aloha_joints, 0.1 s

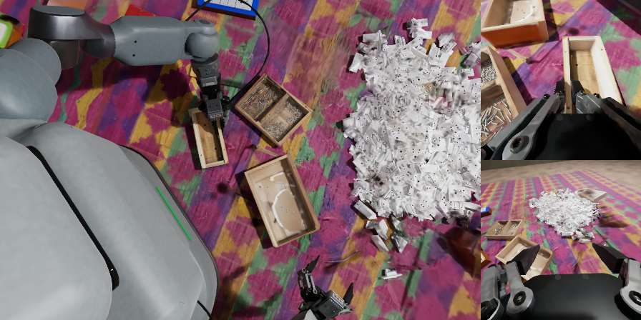R joints -121 53 45 115 30 -5 -11, 296 -333 230, 77 22 -60, 28 -96 1, 101. L joints 49 -55 15 -59 10 -30 65, 256 134 21, -27 -67 -69, -93 38 0, 10. Camera 206 -47 1233, 4 6 -100, 83 -55 0
[0.848, -0.965, 0.267, -1.031, 0.169, -0.528, 1.142, 0.10, -2.104, 0.931, 0.782, 2.001, 0.521, -0.082, -0.189, 1.00]

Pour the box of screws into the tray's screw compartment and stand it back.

[0.847, -0.961, 0.270, -1.034, 0.170, -0.525, 1.143, 0.00, -2.104, 0.931, 0.782, 2.001, 0.521, -0.082, -0.189, 1.00]
